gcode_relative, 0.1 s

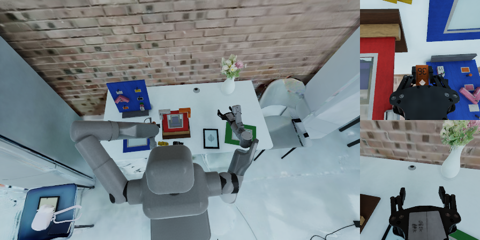R 465 -343 220, 94 21 -28, 22 -98 1, 70. L 439 117 126, 52 2 -86, -1 100 1, 25. Camera -121 -28 1220, 47 -2 -88, -7 -100 -1

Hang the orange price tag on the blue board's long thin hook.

T2 G91 G1 X20.9 Y16.4 Z-9.2 A0.1 B0.0 C-0.1 S0.0
